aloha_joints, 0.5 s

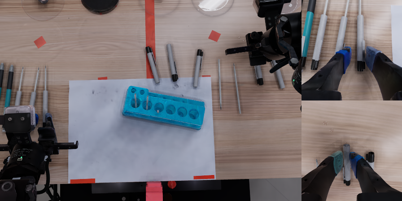R joints 40 22 -43 36 43 2 -58, 339 -222 12, 10 1 -100, 11 -99 0, 9. L joints 26 -13 -4 82 -12 -5 11, 221 223 11, 71 0 -71, -1 -100 -1, 19. Camera 157 8 698, 13 -1 -99, -3 -100 0
[0.454, -0.233, -0.072, 1.429, -0.214, -0.080, 0.189, 0.20, 0.700, 0.387, -0.755, 0.633, 0.752, 0.027, -1.016, 0.09]

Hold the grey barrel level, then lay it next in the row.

[0.591, -0.288, -0.128, 1.816, -0.317, -0.124, 0.469, 0.32, 0.570, 0.576, -0.613, 1.106, 0.908, -0.143, -1.197, 0.00]
